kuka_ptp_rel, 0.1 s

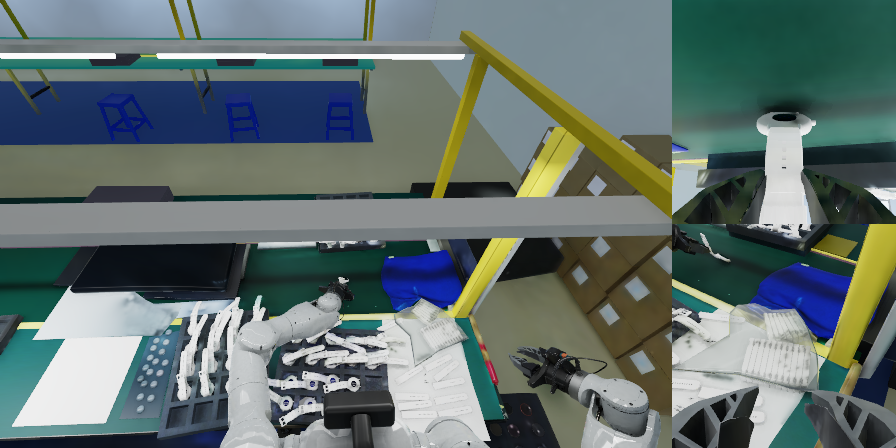R joints -146 -46 170 -101 33 26 78, 257 -511 273, 72 39 -57, 49 -87 3, 32. L joints 15 -76 23 -61 76 3 -28, 662 -9 64, 82 -26 -52, 30 95 0, 19. Camera -82 51 1178, 71 -3 -71, -3 -100 1

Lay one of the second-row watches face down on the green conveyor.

R: GRIP(31.7)
L: PTP_REL {A1 0.04, A2 0.04, A3 -0.01, A4 -0.09, A5 -0.01, A6 0.06, A7 -0.04}
L: GRIP(0.0)
